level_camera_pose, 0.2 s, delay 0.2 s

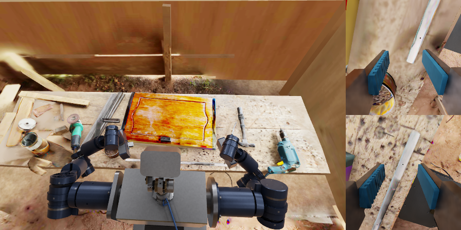R 299 1137 416, 8 100 4, 33 1 -94, 39. L -301 1137 471, 6 100 2, 29 1 -96, 40. Camera 1226, -1 83 55, 100 1 0
R575784354508600504533501406039 L425784368506600502529501404040

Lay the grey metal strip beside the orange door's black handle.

R567791354501600500496500400040 L438791362500600501494501400040
